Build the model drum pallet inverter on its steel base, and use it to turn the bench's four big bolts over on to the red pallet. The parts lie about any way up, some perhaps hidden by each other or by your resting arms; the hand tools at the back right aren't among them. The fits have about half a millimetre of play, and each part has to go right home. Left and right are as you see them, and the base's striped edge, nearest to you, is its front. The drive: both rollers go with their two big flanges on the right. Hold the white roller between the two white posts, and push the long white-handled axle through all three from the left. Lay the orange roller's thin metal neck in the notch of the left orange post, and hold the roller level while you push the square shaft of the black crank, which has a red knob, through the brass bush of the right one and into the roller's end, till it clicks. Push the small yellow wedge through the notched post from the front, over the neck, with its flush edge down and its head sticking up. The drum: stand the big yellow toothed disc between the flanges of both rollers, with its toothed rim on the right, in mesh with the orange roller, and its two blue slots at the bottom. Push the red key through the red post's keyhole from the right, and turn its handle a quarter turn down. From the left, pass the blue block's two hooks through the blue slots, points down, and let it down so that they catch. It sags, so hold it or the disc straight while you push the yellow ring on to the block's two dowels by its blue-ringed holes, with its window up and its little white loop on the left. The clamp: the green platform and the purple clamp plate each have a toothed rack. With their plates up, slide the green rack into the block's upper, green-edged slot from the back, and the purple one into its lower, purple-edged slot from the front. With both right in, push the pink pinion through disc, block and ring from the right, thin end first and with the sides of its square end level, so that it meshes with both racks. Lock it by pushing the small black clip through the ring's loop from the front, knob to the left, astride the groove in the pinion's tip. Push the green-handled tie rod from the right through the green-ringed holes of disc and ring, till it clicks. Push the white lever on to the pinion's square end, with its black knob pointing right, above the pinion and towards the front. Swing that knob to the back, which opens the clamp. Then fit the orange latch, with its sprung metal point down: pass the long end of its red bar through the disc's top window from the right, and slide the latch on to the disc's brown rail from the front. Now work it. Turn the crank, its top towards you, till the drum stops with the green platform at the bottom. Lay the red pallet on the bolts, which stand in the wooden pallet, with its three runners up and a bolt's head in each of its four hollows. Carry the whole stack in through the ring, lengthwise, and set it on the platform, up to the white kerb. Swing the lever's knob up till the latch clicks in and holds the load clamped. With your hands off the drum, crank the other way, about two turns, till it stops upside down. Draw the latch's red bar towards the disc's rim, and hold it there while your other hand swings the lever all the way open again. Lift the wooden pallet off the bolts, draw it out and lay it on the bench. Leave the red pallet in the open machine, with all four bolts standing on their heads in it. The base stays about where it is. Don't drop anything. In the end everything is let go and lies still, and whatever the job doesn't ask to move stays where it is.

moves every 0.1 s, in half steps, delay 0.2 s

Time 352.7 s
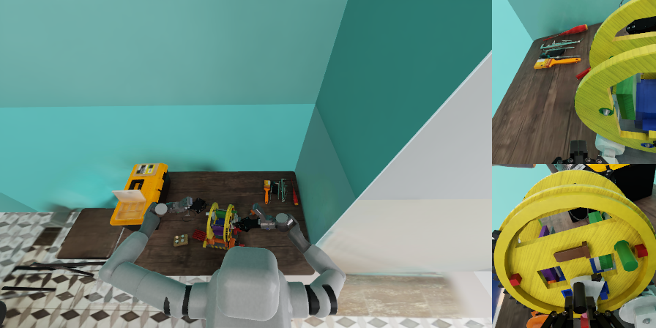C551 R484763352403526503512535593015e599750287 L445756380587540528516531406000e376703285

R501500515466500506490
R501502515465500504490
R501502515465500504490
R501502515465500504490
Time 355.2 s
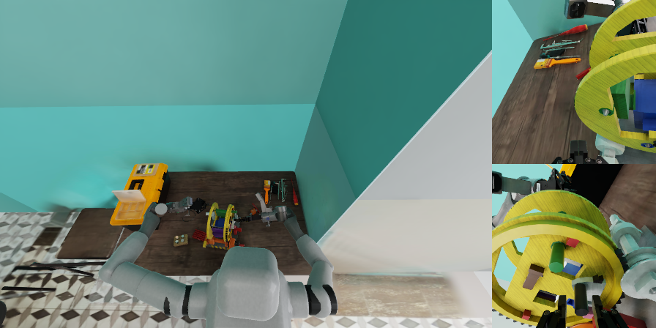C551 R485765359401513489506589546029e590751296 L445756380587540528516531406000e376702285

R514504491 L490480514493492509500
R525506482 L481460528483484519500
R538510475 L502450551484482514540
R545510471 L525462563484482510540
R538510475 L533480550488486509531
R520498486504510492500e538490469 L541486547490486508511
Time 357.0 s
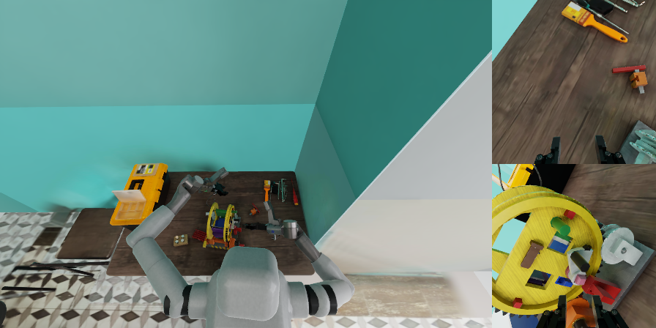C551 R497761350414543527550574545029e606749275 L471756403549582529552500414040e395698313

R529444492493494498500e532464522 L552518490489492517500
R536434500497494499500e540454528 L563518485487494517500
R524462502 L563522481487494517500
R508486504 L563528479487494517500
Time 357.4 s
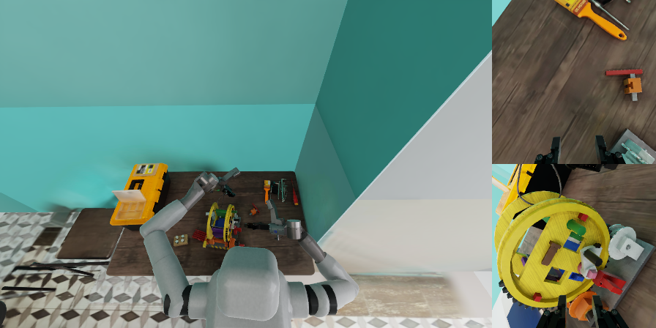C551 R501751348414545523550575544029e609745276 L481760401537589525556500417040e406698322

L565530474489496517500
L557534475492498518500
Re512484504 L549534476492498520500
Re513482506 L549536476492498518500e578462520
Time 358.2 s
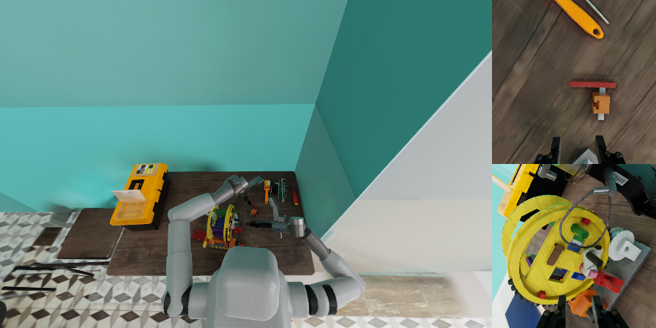C551 R502749348414545524551573545029e613741278 L504774391516598514561502420040e432691332

L522528485499504498500e524478502
L507524502504504499500
Re508488504 L506524498503504497500
Re510488503 L511522494
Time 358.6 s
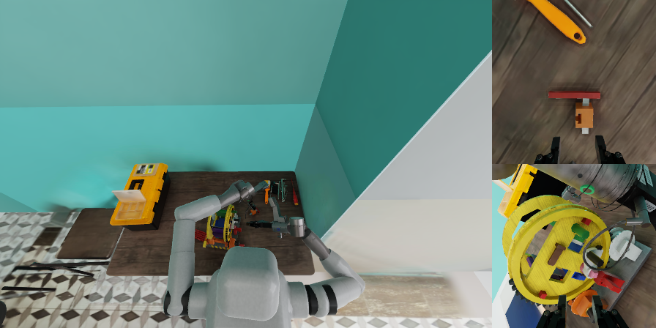C551 R502749348414545524551573545029e614740278 L508780388517598514559501420040e437691332

L507520491499502498500e506488500
L504518494501502497500e506482500
L502512499
L504512499501504497500
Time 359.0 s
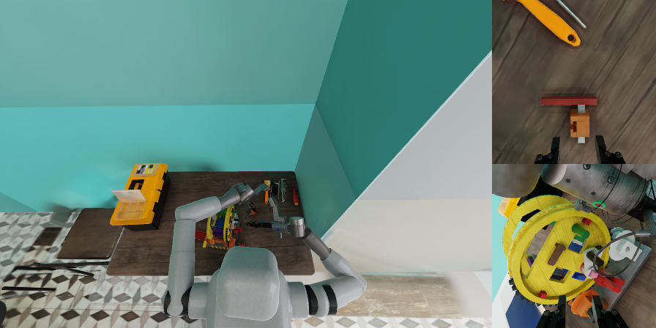C551 R502749348414545524551573545029e614739278 L510784387520597514558500419040e437692332

L508512497
L502512495
L501506497
Le504490499
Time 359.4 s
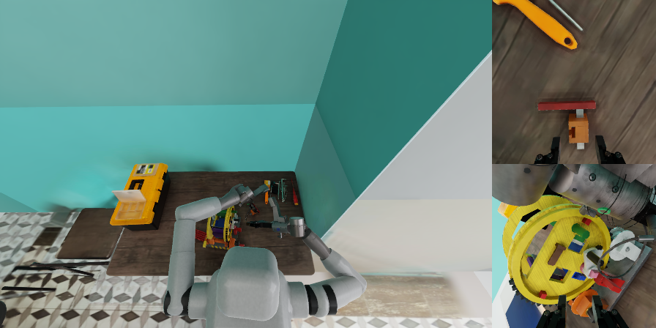C551 R502749348414545524551573545029e614739278 L511786387522597514557499418040e438691332

Le502488499
hold
hold
hold
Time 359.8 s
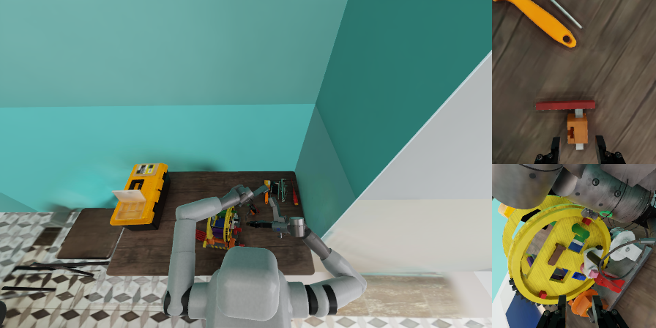C551 R502749348414545524551573545029e614739278 L511787387522597514557499418040e439691332

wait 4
L503516503
L507530506502500499500
L505536502
L502532499
L503522501
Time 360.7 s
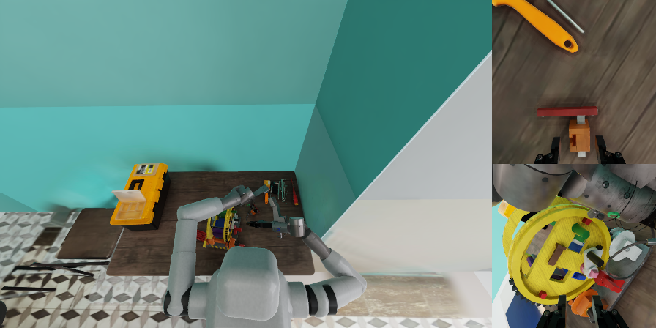C551 R502749348414545524551573545029e614739278 L512790388522596515557500418040e440692332

L502520499
L502518499
L502518499
L503518501
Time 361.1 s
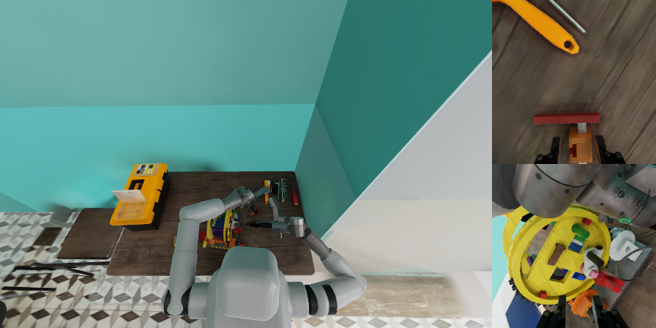C551 R502749348414545524551573545029e614739278 L513794388522596515557500418040e442695333

L502518499
L501514497500502500461
L501508497500502500461
L499504498500500500474
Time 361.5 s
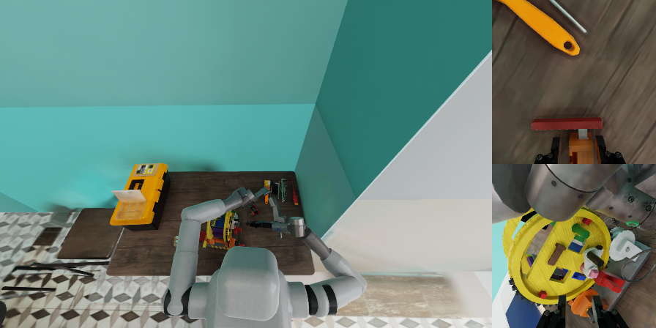C551 R502749348414545524551573545029e614739278 L513796389522596515556500417027e443696333

L499504496500500500476
L499504496500500500476
L499504496498500501476
L499504496
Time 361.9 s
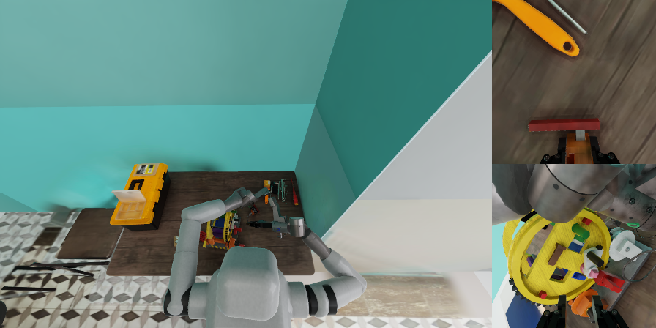C551 R502749348414545524551573545029e614739278 L513796389522596516556501417025e443696333

L499504496
L499504496
L499504496
L499504496
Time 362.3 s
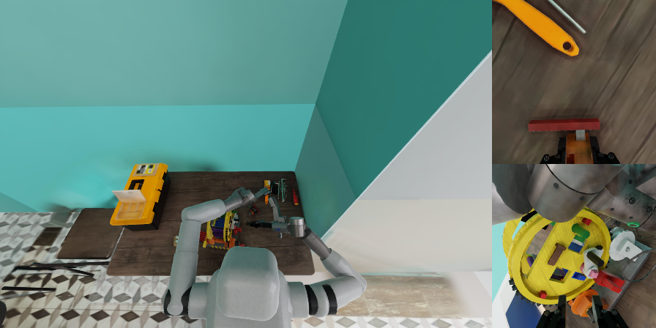C551 R502749348414545524551573545029e614739278 L513796389522596515556500417025e443696333

L499504498
L499504498
L499504498
L499504498
L499504498
L499504496
L499504496
L501474502501500497490
L504444505502500493490
L505424513505500490490
L505418519506500487490
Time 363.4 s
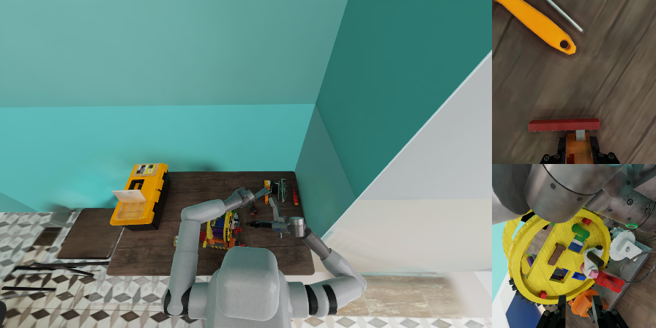C551 R502749348414545524551573545029e614739278 L514793388524596515556499417025e441694332

L506422517505500485490
L506428517507498485490
L507428519508498480490
L508424521509500478490
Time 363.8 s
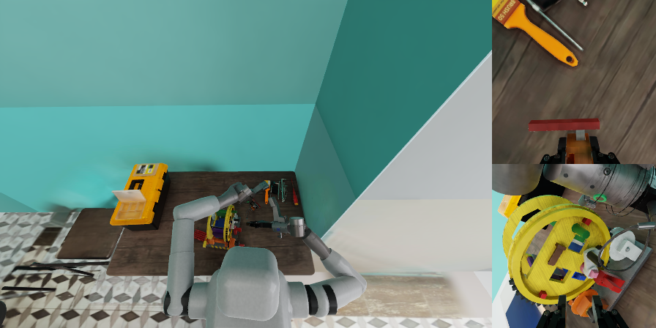C551 R502749348414545524551573545029e614739278 L515778391532593518556497417025e434688332

L506430521508500480490
L506430523509500478490e453500489
L508426527513500472490e446508486
L506450517507500478490
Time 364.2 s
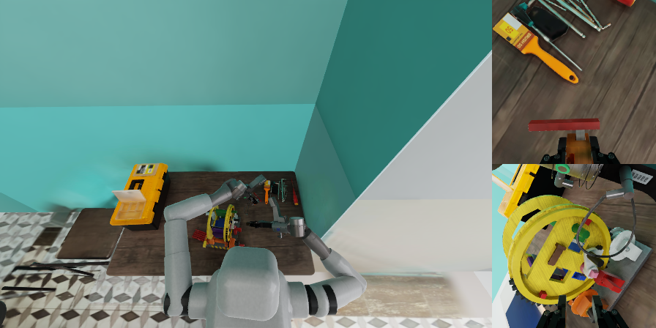C551 R502749348414545524551573545029e614739278 L516765395545586523555494417025e427685330

R507496530507508502500 L502470510505500485490
R513492559512514504500 L502470512508500482490
R515490569514516503500 L500466517509500479490
R517490570515518505494 L499474515509500479490
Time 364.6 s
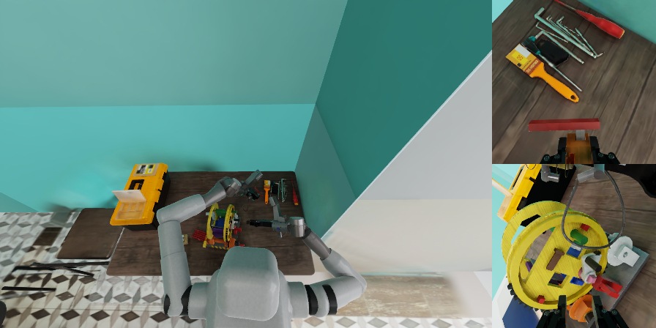C551 R503748353415543530552572546029e614740279 L517757398557577528554491416025e420687328

R520488572515518507494 L499478513511500479490
R523492568513516506500 L496482512509500479490
R526490565510518505500 L493484511510502481490
R531486567508522504500 L493484509512502481490
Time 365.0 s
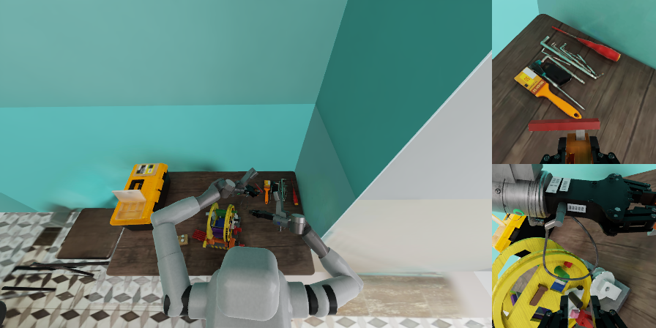C551 R507746367418536544555569547024e612742279 L517752401568566533552489415025e414690326

R532484565508522504500 L492486507512500481490e469532486
R535482562507522502500 L491476505512502481490e469530484
R539482560503524501500 L492464503512502481490
R535482555503522503500 L492462503513500483490
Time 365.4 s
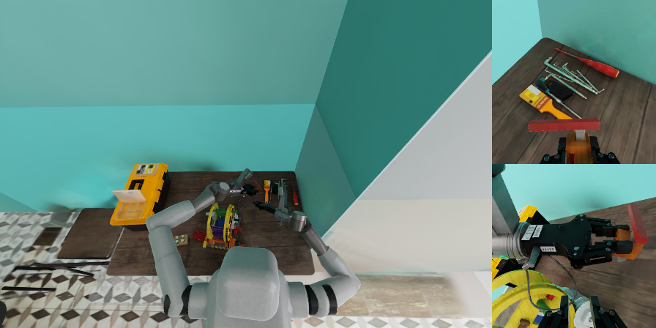C551 R513743380425531558561567542024e610743280 L516749403576553537549490413025e408694323

R521488535503514503500 L496476501507500489490
R520492527503512501500 L498490501
R524490530502512499500 L498492501
R521490528502510499500 L499492503
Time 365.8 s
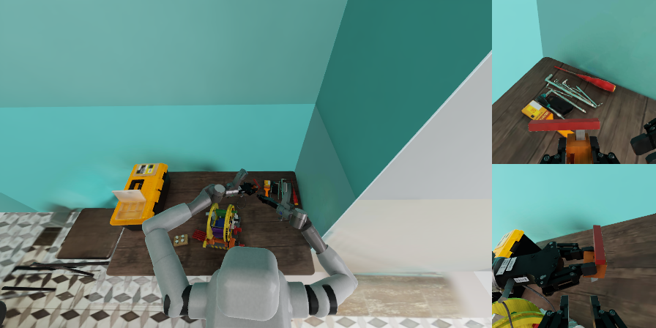C551 R518740388432529567564568536024e608744282 L515745403580545539548491413025e405696321

R517490524503508501500 L499494503
R516494520501508502500 L499494503
R515496518500508500500 L499494503
R512496515500506500500 L499494503
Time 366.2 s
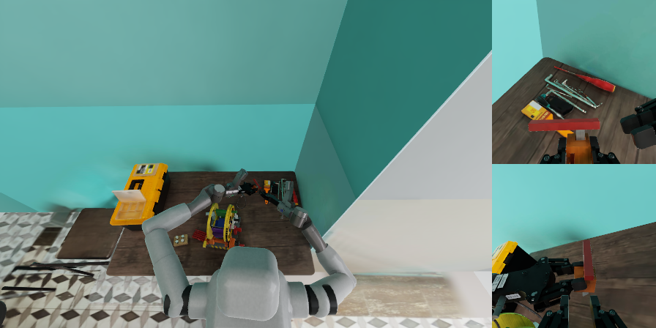C551 R522739392436529571566567533024e607745283 L515745403580545539548491413025e405696321

R510494516501506502500 L499494503
R512496515501506502500 L499494503
R511496513502506499500 L498496501
R508498510
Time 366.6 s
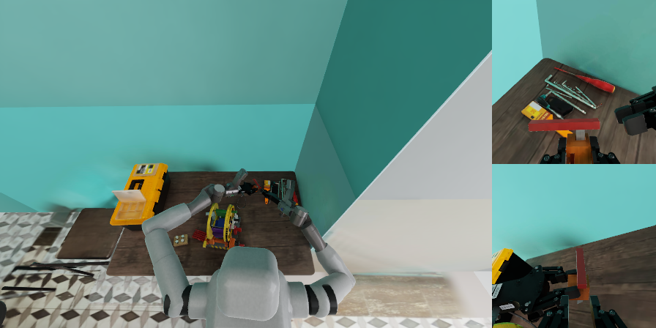C551 R523738395438528573567568531024e607745283 L515744403580545539548491413025e405696321

R503498503
hold
hold
R491506516
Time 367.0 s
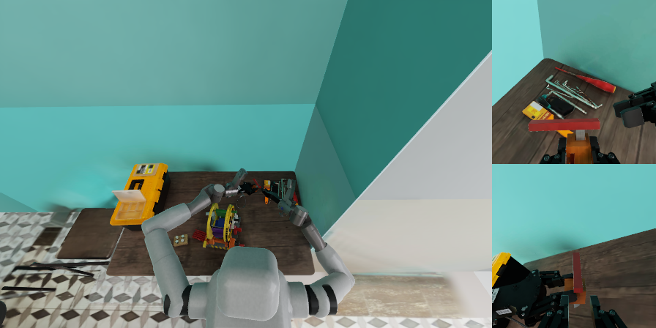C551 R524738396440528575568567530024e606745284 L515744403580545540548491413025e404696321

R484508525
R479510525501498502500
R482506520
R488508515
R490506512
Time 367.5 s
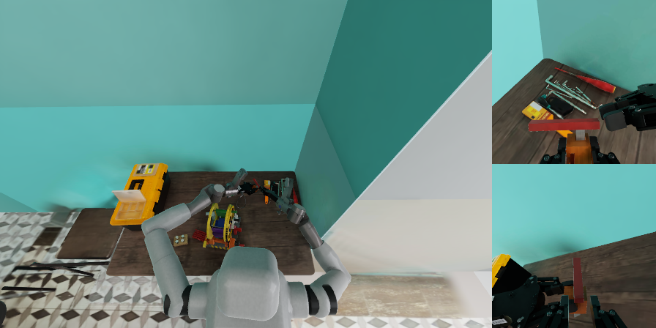C551 R521739400439527575568567531024e603746287 L515744403580545540548491413025e404696321

R491506512
R490506512
R490504512
R490504512
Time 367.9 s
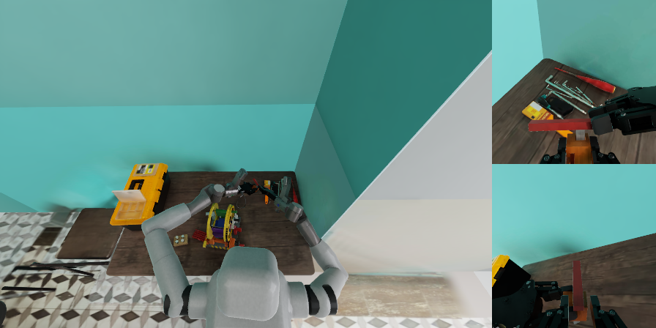C551 R519740403439527575568567531024e601747289 L515744403580545540548491413025e404696321

R494504507
R497504503500500500476
R498502501499500498476
R498502501497500499488
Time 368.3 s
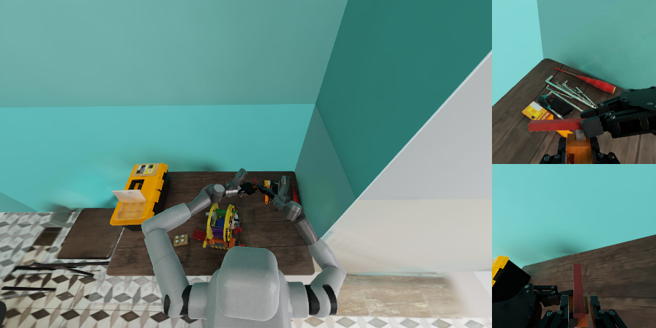C551 R518740404439527575567567531013e600747291 L515744403580545540548491413026e404696321

R500502500498500501490
R500502500500500500489
R500502500500500500490
hold
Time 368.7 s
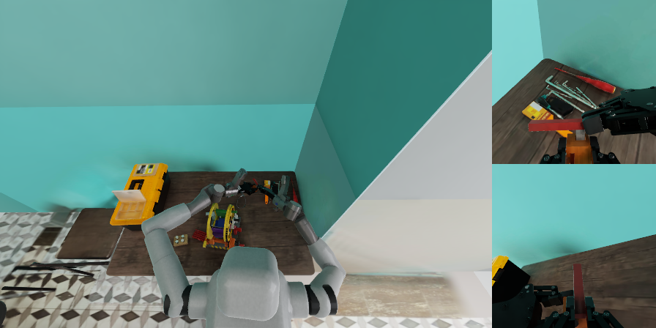C551 R518740404439527575568567531012e600747291 L515744403580545540548491413026e404696321

hold
hold
hold
L502500499500500500516
L502500499500500500516
L500500500500500500513
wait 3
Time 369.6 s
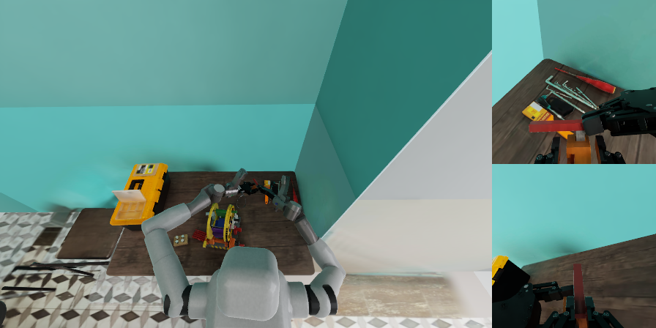C551 R518741404439527575568567531012e600747291 L515744403580545540548491413040e404696320

hold
L484492491
L466482483
L447474477
L441470473
L449474478
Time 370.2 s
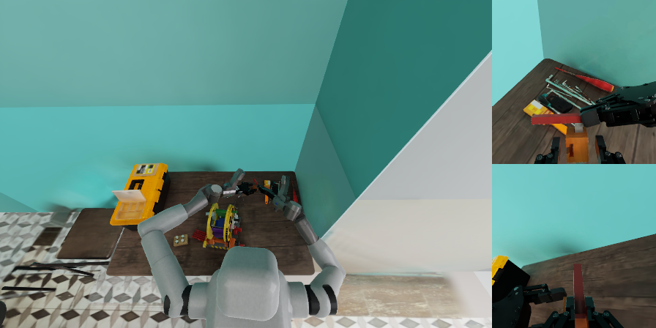C551 R518741404439527575568567531012e600747290 L509741400580544539548491413040e400694317

R510490475509498497490 L474486488
R520478450518496491490 L494498496
R525476440520496491490
R514474435520492491490
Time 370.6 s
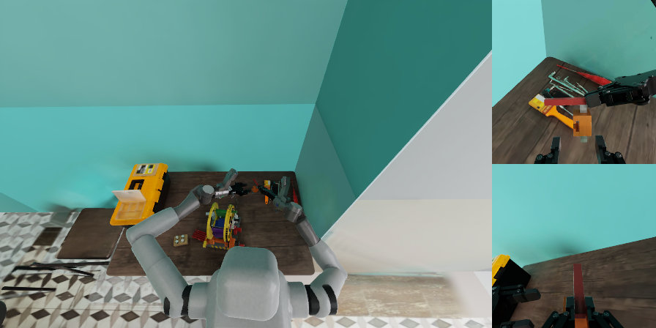C551 R520738399439524575569563536012e604746287 L503737397580544540548491413040e394693313

R505474432519490489490
R501474438517490489490
R494474436515488488490
R487474435516486486490
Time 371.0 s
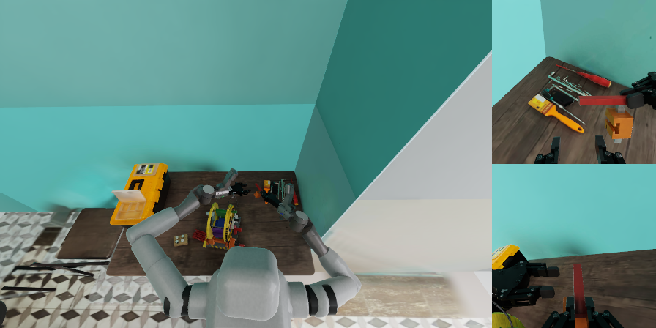C551 R521733387435518574570552548012e612742277 L503737397580544540548491413040e394693313

R485476442515486488490
R480482441515484488490
R477484436516482486490
R480488452510486488490
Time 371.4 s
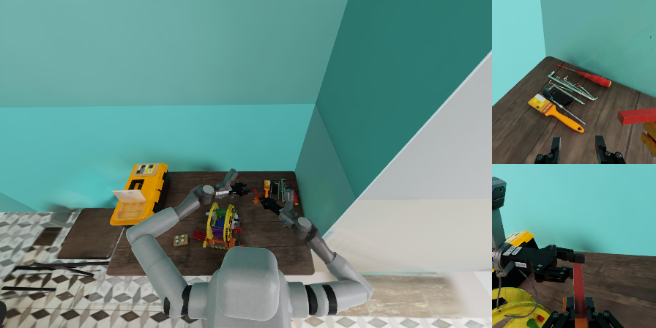C551 R518728375430516569569540561012e618736272 L503737397580544540548491413040e394693313

R476496453510484488490e510486492
R467500444515478482490e511484494
R459512441512474481490
R458522445511472483490
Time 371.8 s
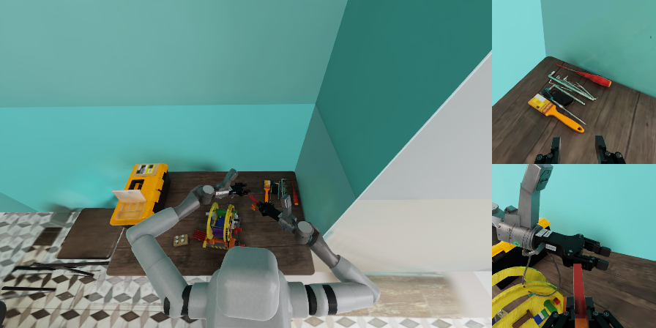C551 R513727364423518561563527573012e621732270 L503737397580544540548491413040e394693313

R459532451511470483490
R461540457511470483490
R463544464510472486490
R465542468509472490490
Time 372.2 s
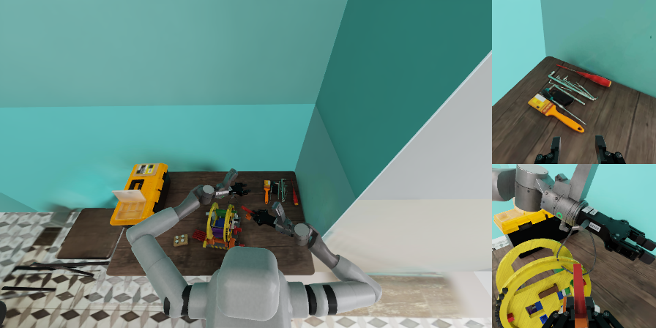C551 R504733353414524545548512587012e622731272 L503737397580544540548491413040e394693313

R478526480504482494490
R482520485503484497490
R478518480506480498490
R479520482506482498490
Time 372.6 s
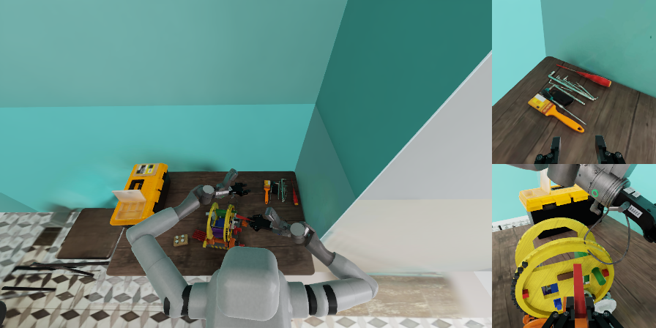C551 R499739348409527532534505594012e620732275 L503737397580544540548491413040e394693313

R485512488504488499490
R488508490503490501490
R490504489504490500490
R490504489503490501490
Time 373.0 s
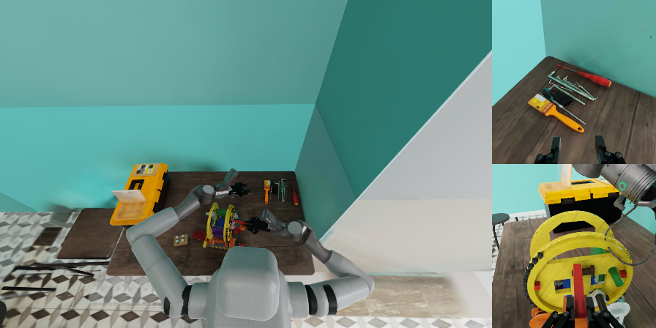C551 R495742345406527523524502597012e619733278 L503737397580544540548491413040e394693313

R490502489503490501490
R490504491503490501490
R490504489503490501490
R491504493503492501490
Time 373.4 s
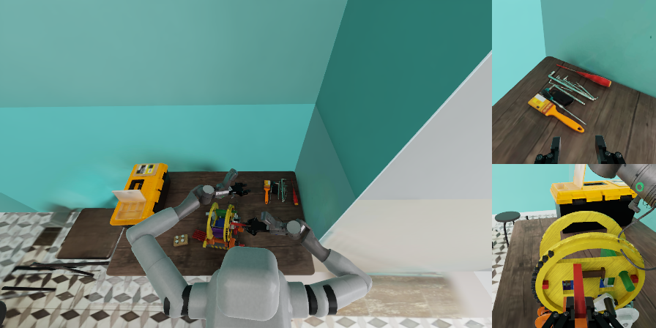C551 R493743342405526516517500599012e618734279 L503737397580544540548491413040e394693313

R495500498
hold
hold
hold
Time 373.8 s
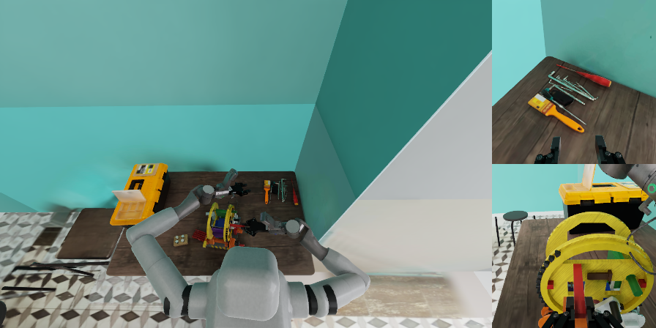C551 R493744342404526513514499599012e617735280 L503737397580544540548491413040e394693313

hold
R494500500
R489500500
R487500500
R490500502
R492500501
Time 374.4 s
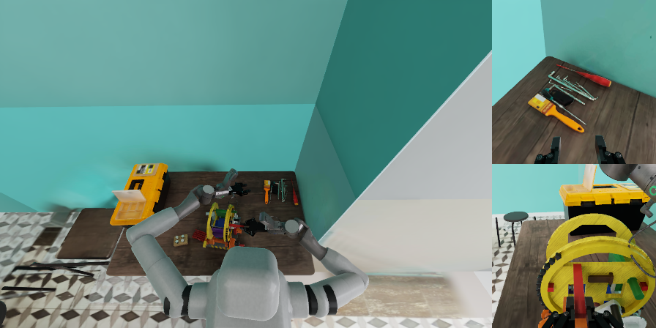C551 R491744342404525513513499599012e616736281 L503737397580544540548491413040e394693313

R494502502
R494502502
R494502502
R494500502
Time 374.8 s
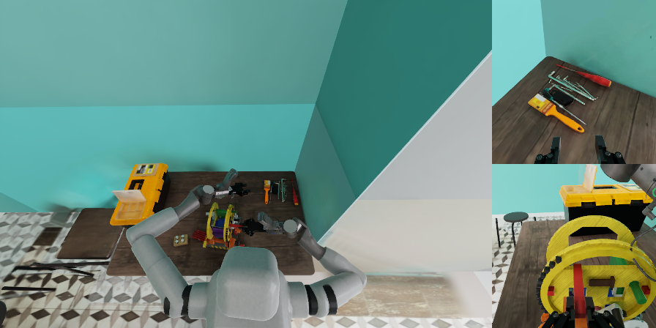C551 R489744342404525513513499599012e615737282 L503737397580544540548491413040e394693313

R494500502
R494502502
R494502502
R494502502
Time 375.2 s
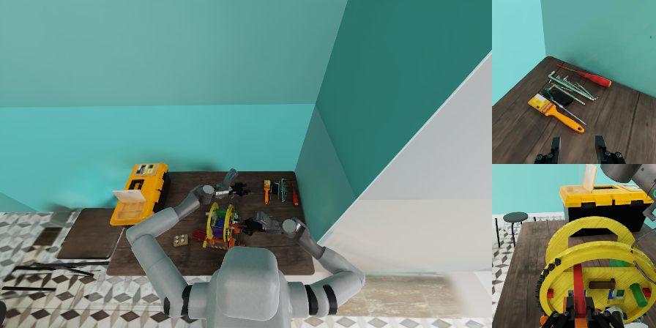C551 R488743342404525513513499599012e614738283 L503737397580544540548491413040e394693313

R494502502
R496502500
R492502501
R488500502
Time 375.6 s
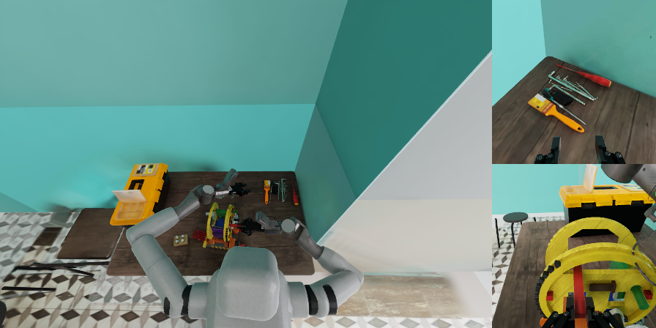C551 R487744342404525513513499599012e613738284 L503737397580544540548491413040e394693313

R486500503
R486500503
R486502503
R488500502
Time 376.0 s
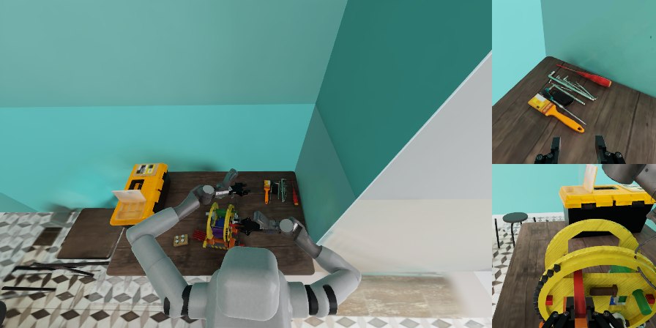C551 R484744343404525513513499599012e611740285 L503737397580544540548491413040e394693313

R488502502
R486502503
R488502502
R488500502
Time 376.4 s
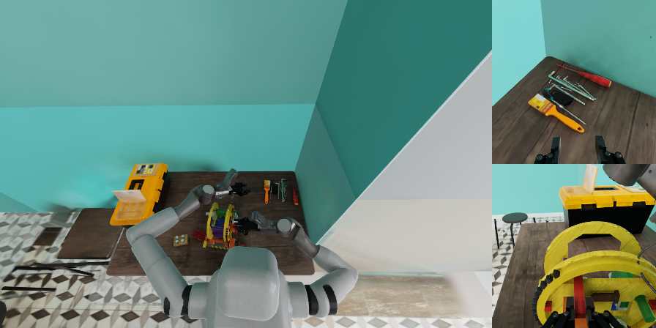C551 R482744343404525513513499599012e609741287 L503737397580544540548491413040e394693313

R486500503
R488500502
R490502502
R492502501
